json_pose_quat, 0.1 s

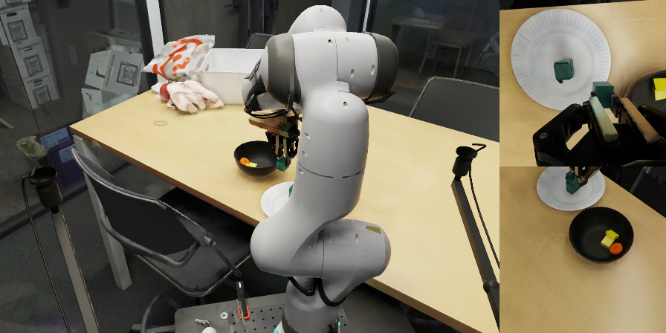R 516 -46 125, -3 0 -100, 74 67 -2, 25. Camera -515 197 842, 81 -11 -57, -13 -99 -1
{"arm": {"position": [0.516, -0.046, 0.125], "rotation": [0.012, -0.407, -0.913, 0.008], "gripper": 0.025}}

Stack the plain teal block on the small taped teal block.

{"arm": {"position": [0.480, -0.060, 0.128], "rotation": [0.000, -0.371, -0.929, -0.001], "gripper": 0.000}}
